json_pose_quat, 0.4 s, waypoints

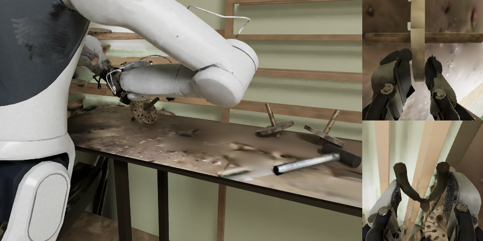R 449 -156 165, 98 -1 -20, -20 -25 -95, 51. L 444 43 99, 32 -59 -74, -5 -79 61, 13. Camera -471 -648 343, 85 45 -28, 46 -89 0
{"right": {"position": [0.449, -0.156, 0.165], "rotation": [0.382, -0.611, 0.477, -0.503], "gripper": 0.051}, "left": {"position": [0.444, 0.043, 0.099], "rotation": [0.322, 0.933, 0.026, 0.160], "gripper": 0.013}}

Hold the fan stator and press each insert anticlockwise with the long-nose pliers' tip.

{"right": {"position": [0.430, -0.208, 0.148], "rotation": [0.356, -0.527, 0.646, -0.422], "gripper": 0.012}, "left": {"rotation": [0.322, 0.933, 0.027, 0.161], "gripper": 0.000}}
